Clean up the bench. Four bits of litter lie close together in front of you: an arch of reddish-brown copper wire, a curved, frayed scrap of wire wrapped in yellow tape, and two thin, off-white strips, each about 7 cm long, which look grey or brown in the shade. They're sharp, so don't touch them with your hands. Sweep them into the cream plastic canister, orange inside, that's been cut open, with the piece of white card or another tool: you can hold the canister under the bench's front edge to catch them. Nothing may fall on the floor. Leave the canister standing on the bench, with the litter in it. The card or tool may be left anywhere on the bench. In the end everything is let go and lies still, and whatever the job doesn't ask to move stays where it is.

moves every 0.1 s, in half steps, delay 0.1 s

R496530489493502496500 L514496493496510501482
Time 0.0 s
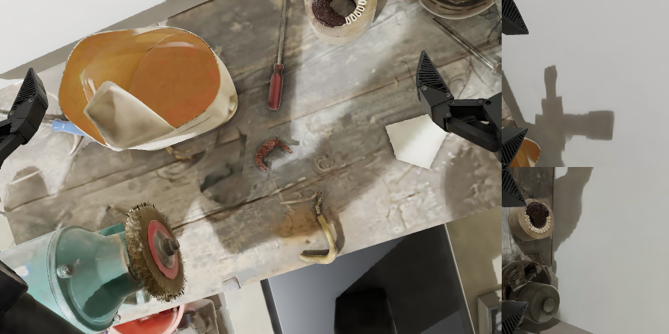C601 R532652282467558574592502539103e594635171 L397648277505555584600500494103e432646165

R495560478485504495500 L529492488491520502482
R487598464475506492492 L532488485489526504466
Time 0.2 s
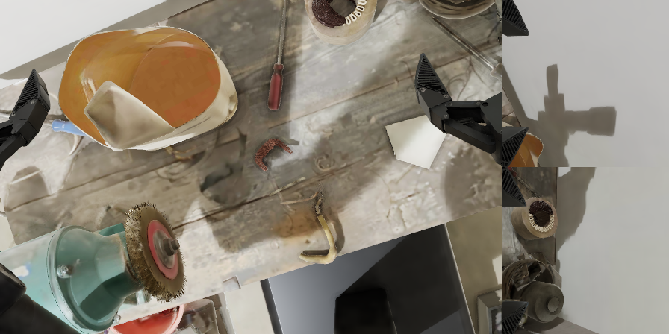C601 R532658280470563572593502537103e592636170 L400647276511557581599499487093e428645164

R485622458472508490492e491506504 L532486485489526506474
R478632450468506489487e490508510 L530486484490526506465
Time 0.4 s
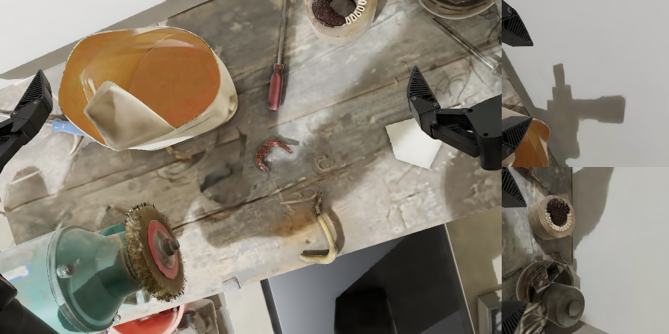C601 R531669277475570567594502534099e591636171 L403646274518561577598500478072e422643163

R483636449466506486491 L534486485490528506476
R482628453470506489490 L530488486491524504470
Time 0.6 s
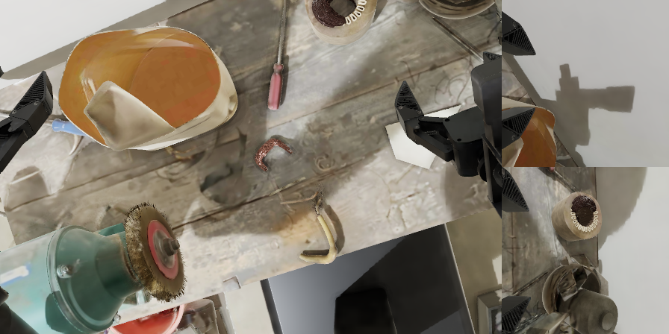C601 R530683271480579558595501531091e588638171 L407645272525563573595500468054e417641163

R479622454471506492493e472516516 L525488489491520504480
R485594464477506493493e487510520 L513494495495512503487
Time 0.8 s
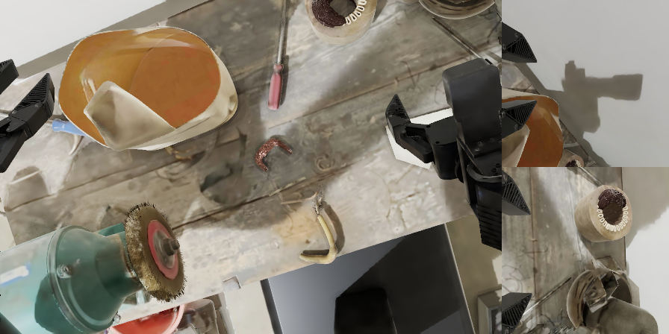C601 R528695267484585551596501529087e585639173 L410644271529566569592499462038e413639163

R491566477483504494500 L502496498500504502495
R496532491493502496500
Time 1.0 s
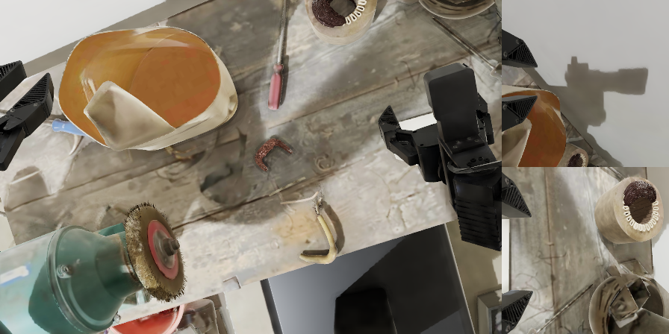C601 R528702264487588545596500527083e584640174 L411644271530566569592500460034e411638163

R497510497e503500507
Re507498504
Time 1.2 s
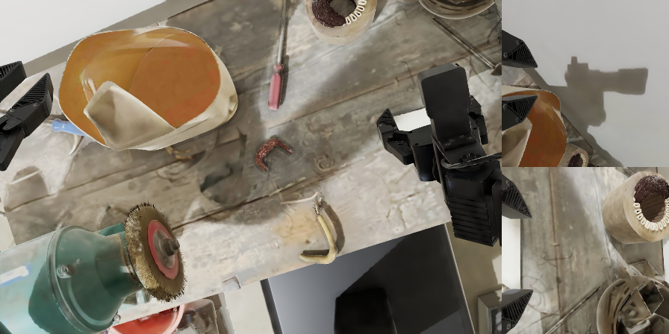C601 R527703264487589545596500527083e584641175 L410644271530566569592500460034e411638163

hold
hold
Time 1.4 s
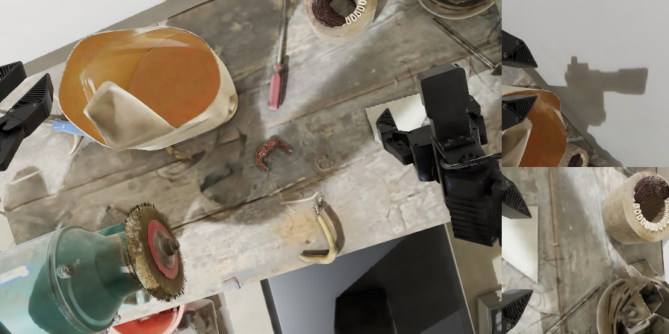C601 R527704264487589545596500527083e584640175 L410644271530566569592500460034e411638163

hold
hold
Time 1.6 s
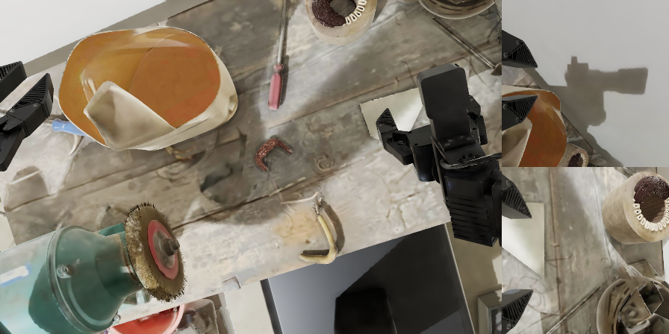C601 R527704264487589545596500527083e584640175 L411644271530566569592500460034e411638163

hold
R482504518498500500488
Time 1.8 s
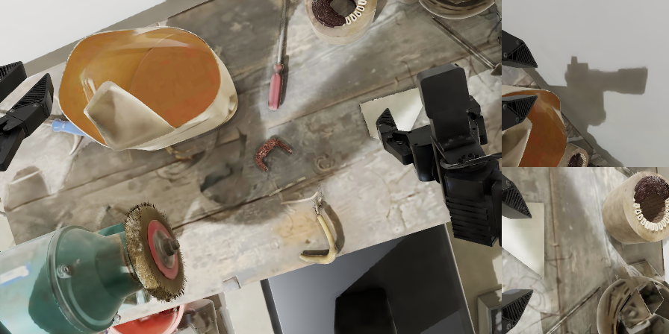C601 R527704264487589545596500527083e584641176 L411644271530566569592500460034e411638163

R461508536494500499488
R446510551492500500476
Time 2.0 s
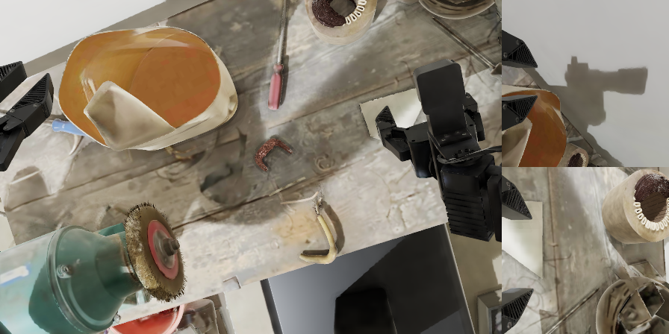C601 R525705266489590542596499527074e579643179 L411644271530566569592500460034e411638163

R442512557494502501481e459516585
R460518542496502499482e497504569
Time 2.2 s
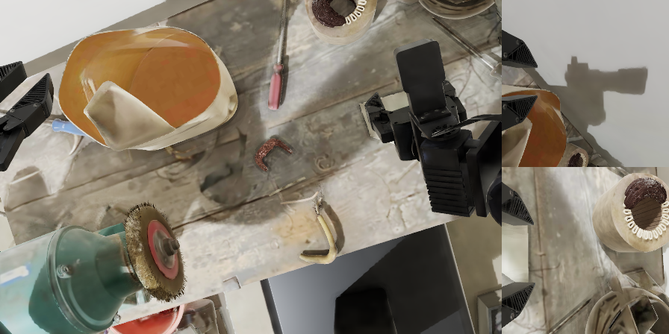C601 R519706271488591540597501526061e575644186 L411644271530566569592500460034e411638163

R484528525498500498490
R498528510500498500494
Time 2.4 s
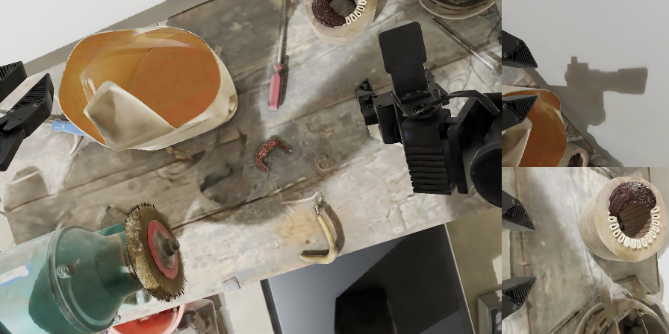C601 R517709275490591540597500526053e575645191 L411644271530566569592500460034e411638163

R498524500
R501518494
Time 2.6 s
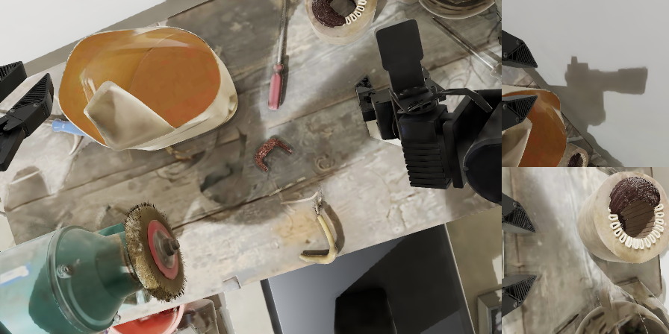C601 R517711275489591540597500526051e576644192 L411644271530566569592500460034e411638163

R501512488e523494505
R505508479e529492500
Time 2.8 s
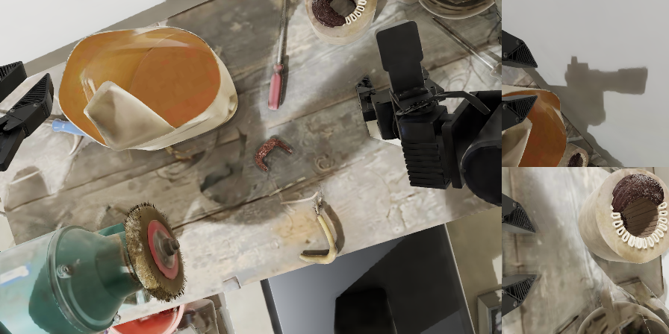C601 R516712274488591540597501526051e578644192 L411644271530566569592500460034e411638163

R511506476
R508502463
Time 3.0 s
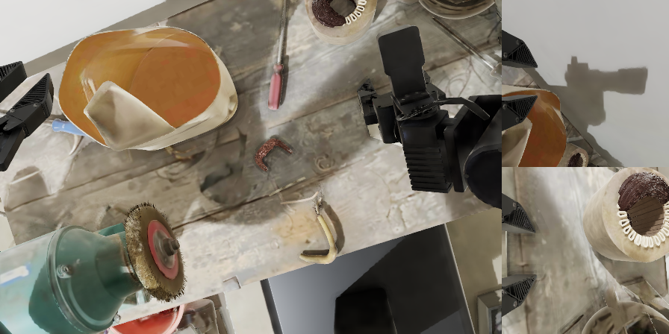C601 R518713273489591540596500526051e581643191 L411644271530566569592500460034e411638163

R510500457
R516502446
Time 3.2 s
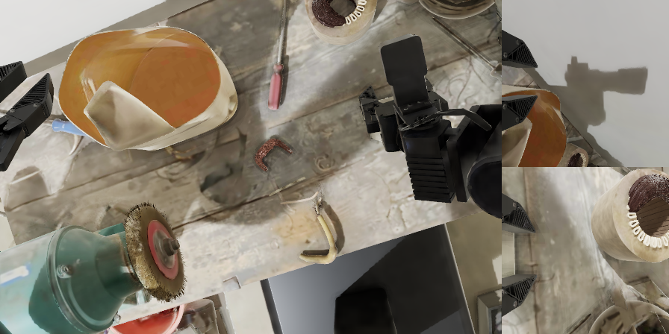C601 R518713269489591540596500526051e583642188 L411644271530566569592500460034e411638163

R521502441
R525502434
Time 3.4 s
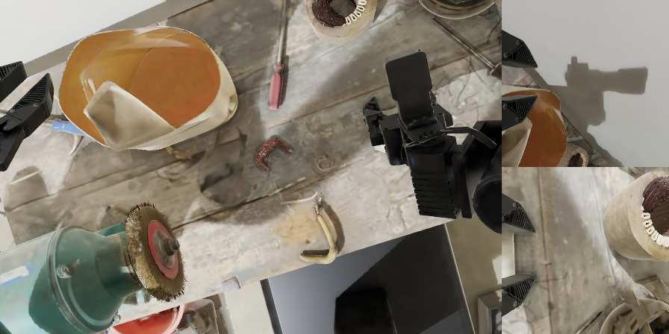C601 R521713264489591540596500526051e586641184 L411644271530566569592500460034e411638163

R525502432498498500500
R528502430e547470455
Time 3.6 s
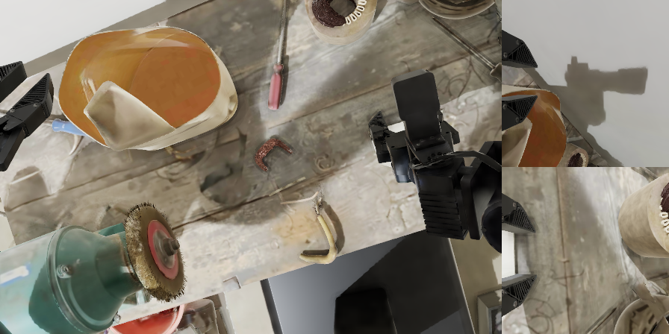C601 R523713258489591540596500527051e589639180 L411644271530566569592500460034e411638163

R527500432e549466456
R526502428498496500500
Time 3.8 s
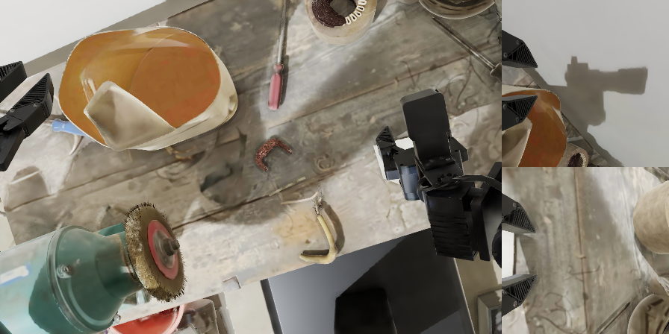C601 R526712252489591540596500527051e594636175 L411644271530566569592500460034e411638163

R524502428
R526502428
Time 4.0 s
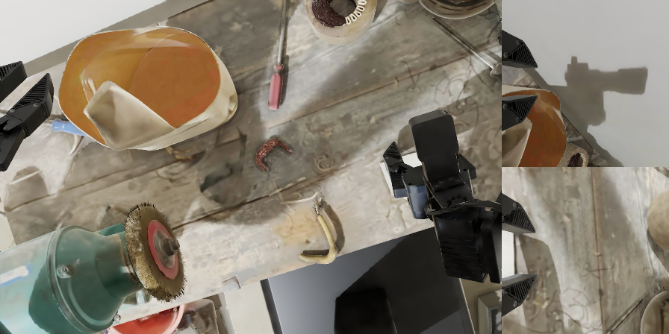C601 R529713246489591540596500528051e598632171 L411644271530566569592500460034e411638163

R526502428498496502500
R523502435
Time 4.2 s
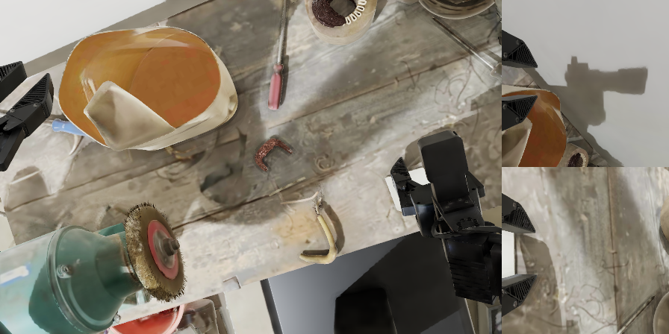C601 R531713240488591540596500528051e602628167 L411644271530566569592500460034e411638163

R521502443
R508500465
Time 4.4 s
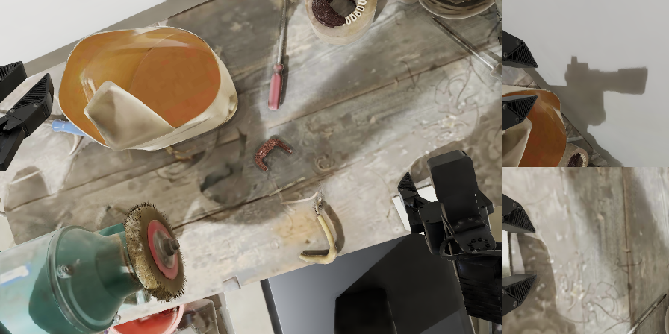C601 R534713235488591540596500529051e605625165 L411644271530566569592500460034e411638163

R502500482
R497498495
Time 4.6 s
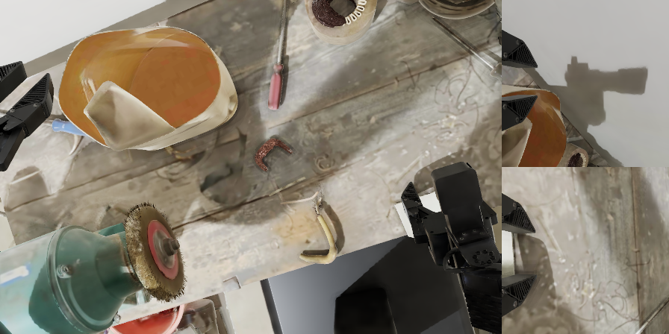C601 R534713233488591539596500529051e606623164 L411644271530566569592500460034e411638163

hold
hold
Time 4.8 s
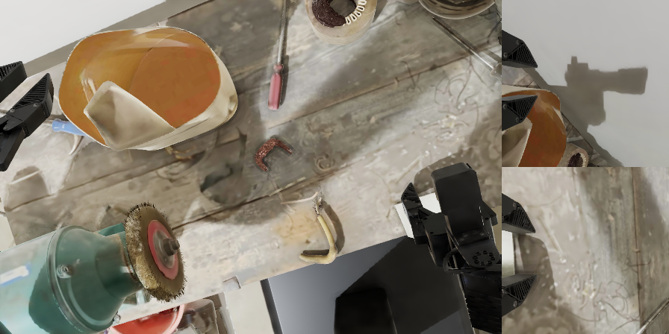C601 R534713233488591539596500529051e606623163 L411644271530566569592500460034e411638163

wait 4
R500478500501500504500
R498456502500502508500
R506454491501504523500
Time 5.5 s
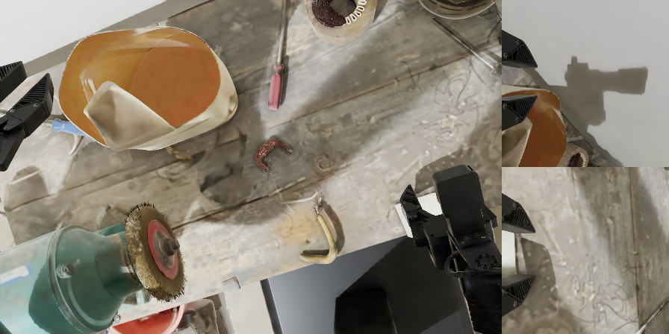C601 R533709232485591539596504529051e608621162 L411644271530566569592500460034e411638163

R513464478502506535500
R529482451498508545500
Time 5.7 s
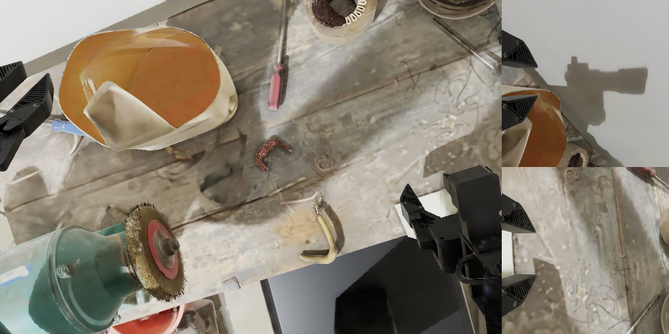C601 R532704232473587541595517527051e613613159 L411644271530566569592500460034e411638163

R532488438497510552500
R542498429497510551494
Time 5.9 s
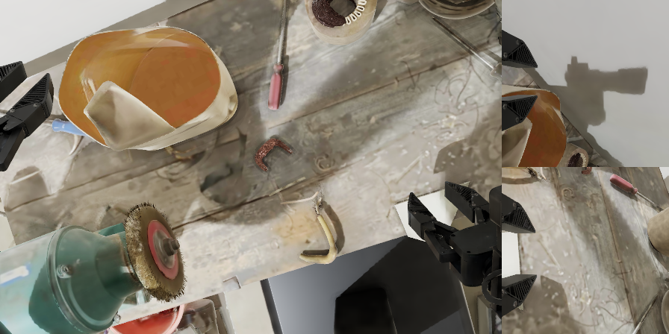C601 R532701229459581542591532526051e616605156 L411644271530566569592500460034e411638163

R542500429497510551494
R539498433495512552493
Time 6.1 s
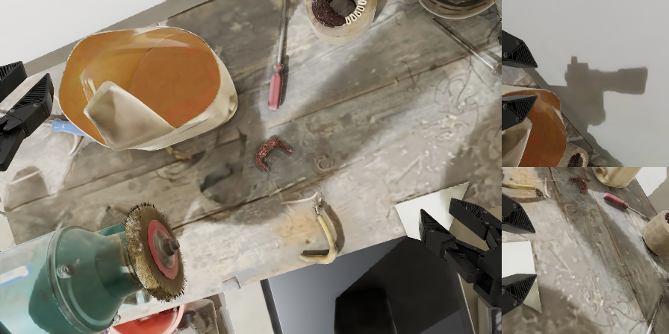C601 R535699221441568543580555523047e617595150 L411644271530566569592500460034e411638163

R538498439497512552495
R535498444499510551495
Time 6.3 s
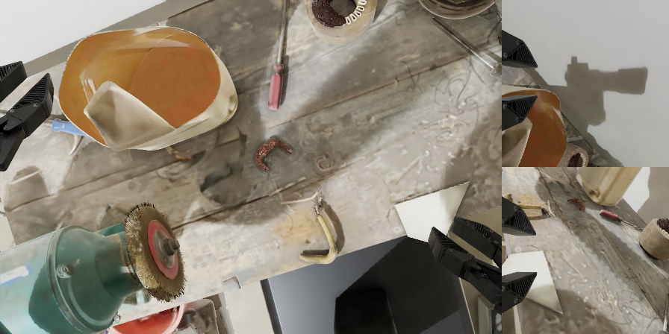C601 R537697215430555545568571520044e616593147 L411644271530566569592500460034e411638163

R533498446497510549500
R523500462498508536500e473526482
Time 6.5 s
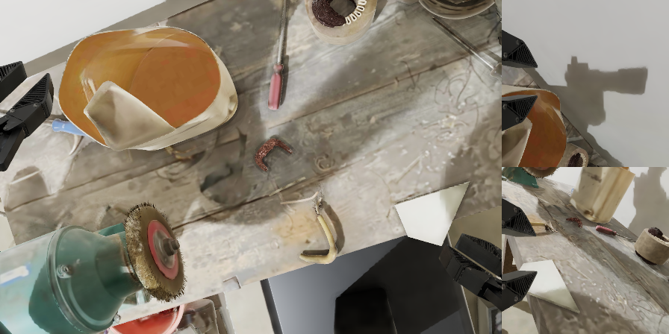C601 R540696209422541547554583517041e614594144 L411644271530566569592500460034e411638163

R516504475499506524500e477524485
R510502492501504513500
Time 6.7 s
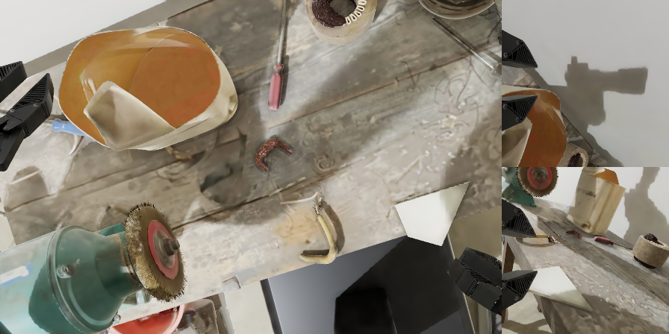C601 R541696206419534548546588516041e612596143 L411644271530566569592500460034e411638163

R506504501
R501502504
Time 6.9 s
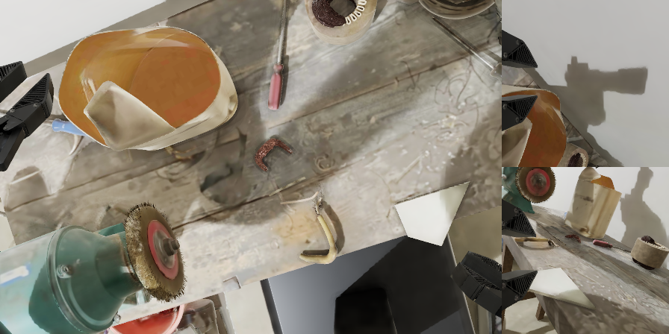C601 R542696206419532549545588516041e611597142 L411644271530566569592500460034e411638163

hold
hold
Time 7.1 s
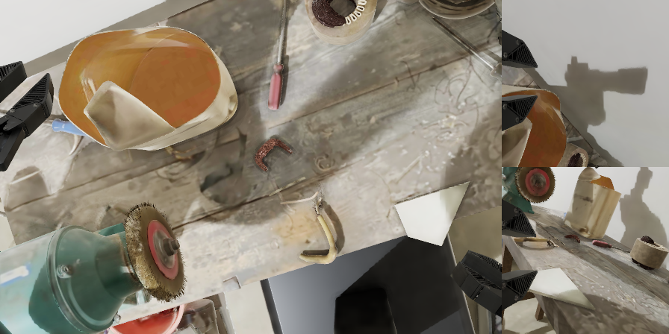C601 R542696206419532549545588516041e611598143 L411644271530566569592500460034e411638163

R502502502
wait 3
R502516502493500513500 L507516506
R503532505486500528500 L514532509
R504550511479498538495 L518542510
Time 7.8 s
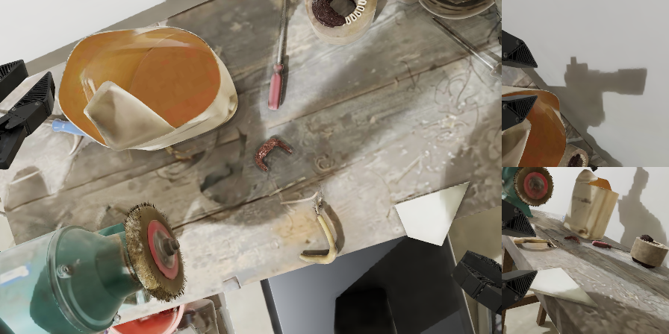C601 R542699206416527548536593511041e610603145 L412646272530566569592501460034e413639162

R505558515476498546495 L518542512
R500554520479498540494 L515538514498500500495
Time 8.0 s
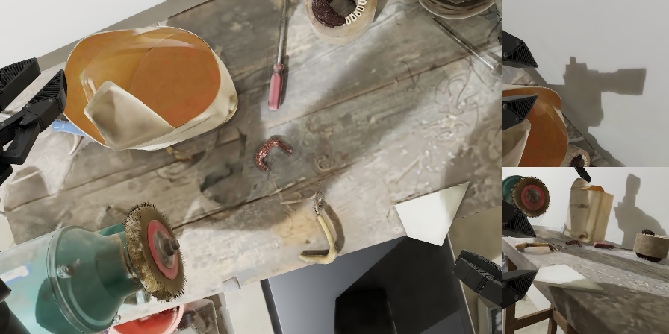C601 R543704206412516545519598502037e609611151 L413650273530566569592501460034e416640162

R495548523482498533500 L515534514498500500495
R480530524491500521500 L511528517498500500494
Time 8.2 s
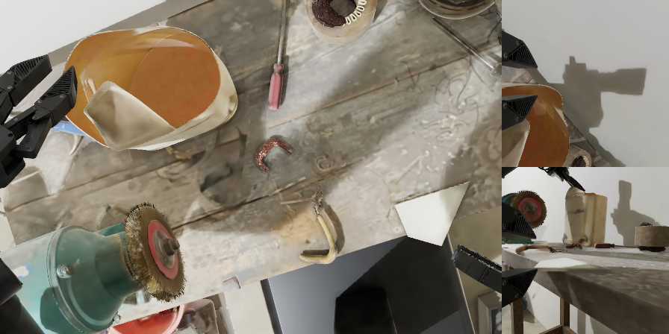C601 R543708207410508544507600495035e606619157 L415653275530566569592500460031e418641162

R472520525496500509500 L511526517
R465506521499500506495 L508522518
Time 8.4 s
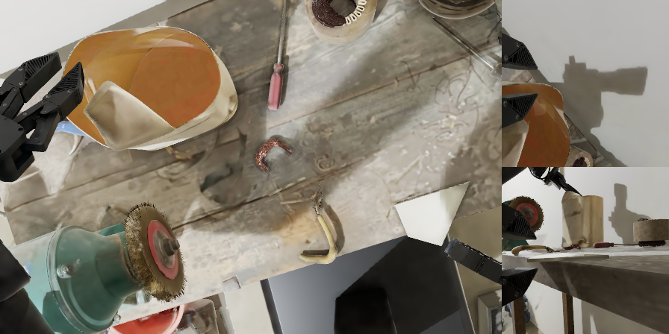C601 R540711210410506544503600494034e603624160 L416656276530567568592500460028e419642163

R465502519 L509520516
R479500512500500502467 L504510511500500500473
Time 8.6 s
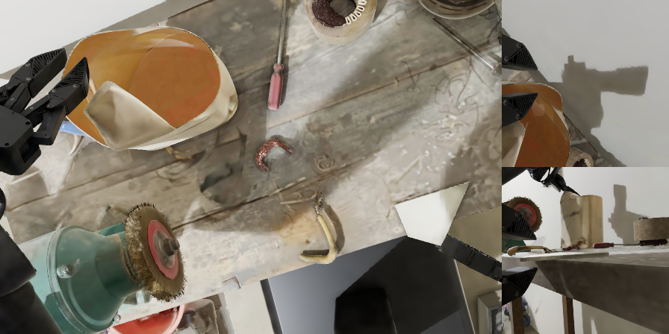C601 R537711211410505544503600493031e602625161 L416658278530567568592500460028e420642164

R491496504500500502469 L501504504500500500473
R498498502500500500479 L500500502502500500481
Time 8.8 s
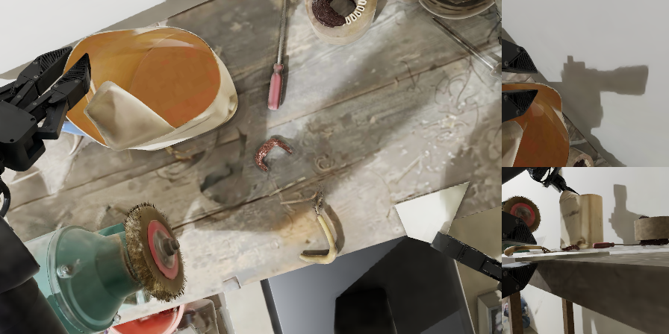C601 R536711212410505544502600493004e602626161 L417658278530567568591500460008e421642164

L498500502500500502494
L498500502500500502493
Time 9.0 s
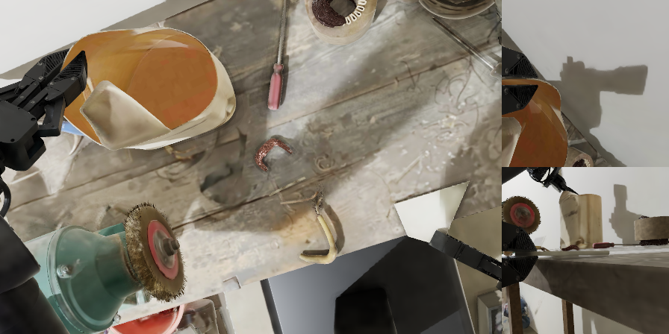C601 R535711212410505544502600493004e602626161 L417658278530566568591500459008e421642164

L498500502500500500493
R498478502491500496496 L502478500
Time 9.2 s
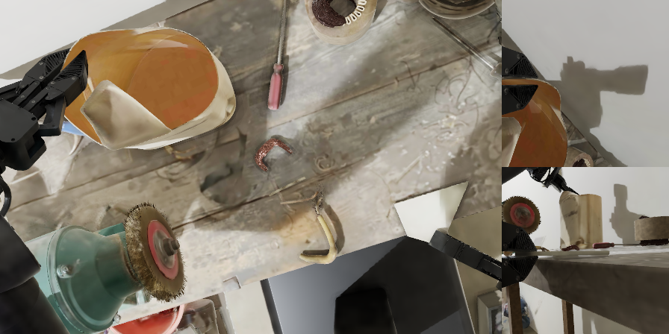C601 R535711212410505544502600493004e602625161 L417658278531567568591500459008e420642164

R492458507481500494496 L510456500
R493450503481498494496 L514442503
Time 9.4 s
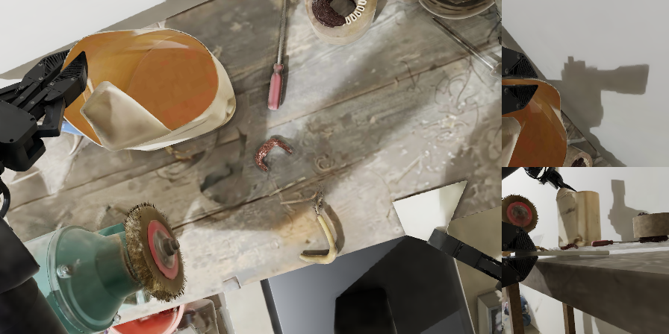C601 R534708213411510544505599486004e605621159 L418655278531567568592498460008e419642165

R494456499483498494496 L513444505
R498474498490500498496 L505466505
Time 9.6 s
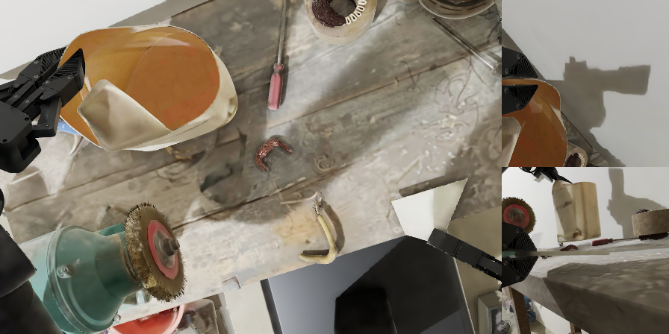C601 R534704214411515543507598480004e609617157 L420651278531567568592498460007e417641167

R501490496 L499484504e502500511
L498496502e507502506
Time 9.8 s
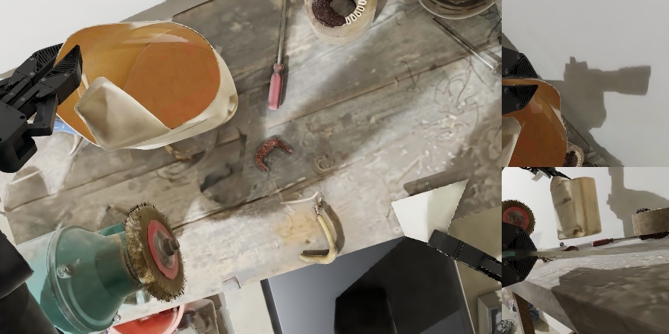C601 R534703213411516543507598479004e610615157 L419649278530567568591500460007e417640168

L502498502
L502496502
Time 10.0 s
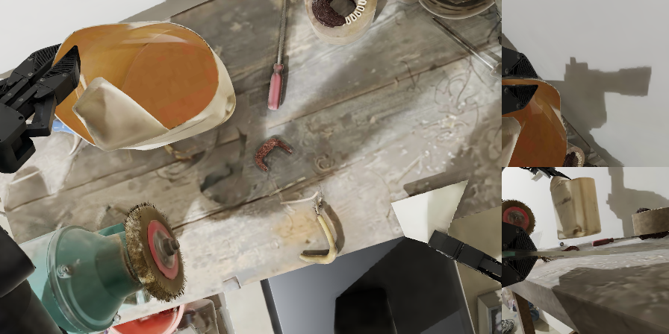C601 R534703213411516543507598479004e610615157 L420649278530567568591499460007e417640169

L500496502
L500496502
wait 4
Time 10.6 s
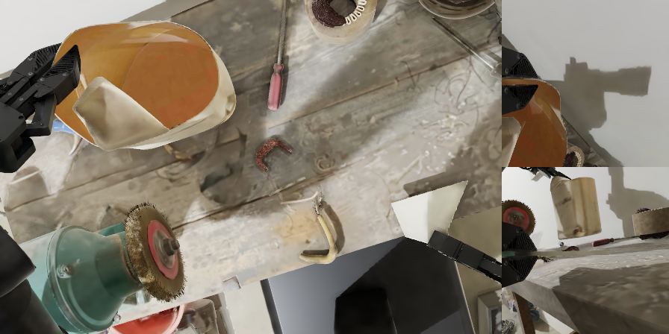C601 R534703213411516543507598479004e610615157 L420649278530567568591500460007e417640169

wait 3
L516498483509504496494
L533498464519508490494
